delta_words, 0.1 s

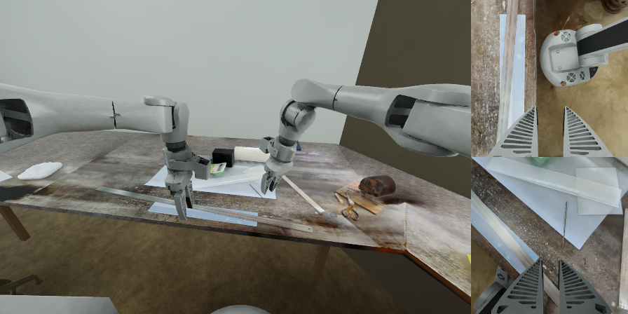R 130 466 620, -14 97 21, 84 0 54, 29. L -169 466 501, 0 100 0, -16 0 -99, 48. Base. Camera 584, 0 46 89, 100 0 0

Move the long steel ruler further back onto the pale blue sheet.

R right 0 open 1 L right 0 tipaway 0 open 1 B509504496
